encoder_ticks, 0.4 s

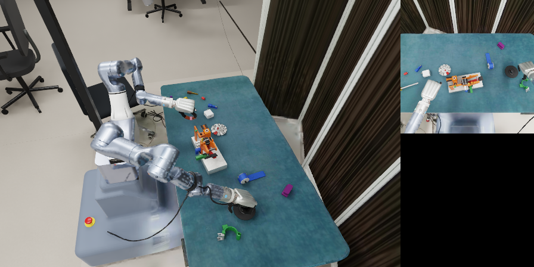R joints 55 -60 -2 -81 -30 26 -35, 471 -405 111, -22 15 -96, 97 13 -20, 57, tips -25 89 118, -39 136 135, -34 77 77, -48 82 64, -65 80 58. L joints -19 -89 -20 -123 59 66 88, 358 173 140, 23 -11 -97, 89 -38 25, 13, tips -6 102 109, 12 112 144, 13 82 71, 32 78 72, 49 80 66. Camera 225 -829 1142, 12 65 -75, 98 -19 -1
2678,1364,2026,1132,1708,2339,1655,57,-25,89,118,-39,136,135,-34,77,77,-48,82,64,-65,80,58,1834,1033,1824,646,2720,2796,3045,13,-6,102,109,12,112,144,13,82,71,32,78,72,49,80,66

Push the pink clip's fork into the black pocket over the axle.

2678,1364,2026,1132,1708,2339,1655,63,-25,90,117,-39,135,135,-34,78,77,-48,82,64,-65,80,58,1753,955,1707,613,2525,2867,3093,0,-6,102,109,12,112,144,13,82,71,32,78,72,49,80,66
